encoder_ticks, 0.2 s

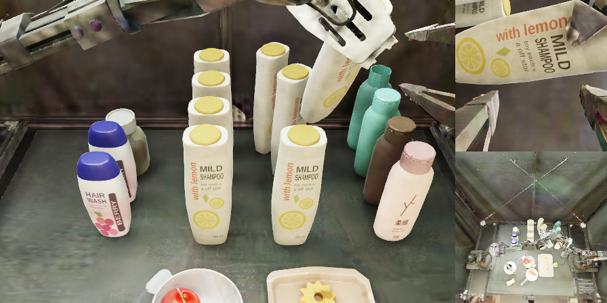R joints 2 -54 55 -76 43 -2, 134 -211 324, 63 75 -19, 22 7 97, 52. L joints 2 32 -53 42 67 -23, 159 -145 363, 65 -57 -51, 76 54 36, 37. Camera -303 -12 577, 75 2 -66, 1 -100 -1
2068,1433,2678,1185,2532,2029,52,2074,2414,1448,2522,2813,1785,37

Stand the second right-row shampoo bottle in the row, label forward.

2054,1438,2679,1181,2516,2034,52,2037,2343,1525,2589,2762,1841,0
